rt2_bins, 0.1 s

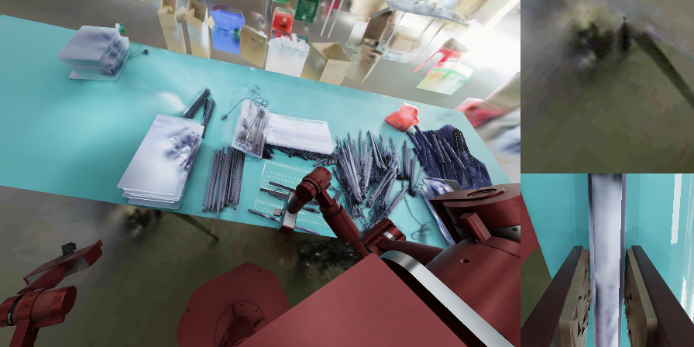R 332 -308 23, -1 0 -100, 73 -68 0, 12. L 550 395 -26, 61 -1 -79, 1 -100 2, 74. Base. Head -28 60. Camera 218 -36 742, 42 -34 -84, -44 -89 13

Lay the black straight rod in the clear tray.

0 131 126 135 128 128 128 255 128 128 128 128 128 128 0 128 128 128 128 128
